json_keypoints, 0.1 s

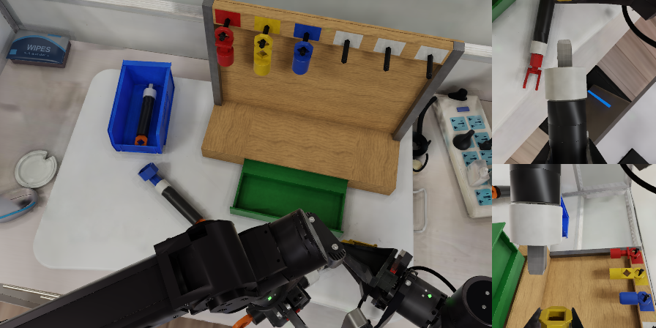R 287 -112 191, 44 88 -17, 23 7 97, 19. L 211 -34 200, 7 -33 -94, -66 -72 20, 24. Camera 120 1 817, 40 8 -91, 19 -98 0
{"right": {"points": [234.1, -217.8, 211.4, 282.9, -113.5, 172.6, 291.9, -110.9, 210.1]}, "left": {"points": [201.8, 5.8, 313.2, 196.3, -50.1, 204.9, 225.2, -18.2, 195.9]}}

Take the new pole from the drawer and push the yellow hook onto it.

{"right": {"points": [234.3, -216.3, 210.6, 283.4, -110.2, 181.6, 287.9, -108.9, 201.1]}, "left": {"points": [201.4, 10.0, 316.9, 206.0, -37.2, 206.3, 219.0, -22.6, 202.4]}}
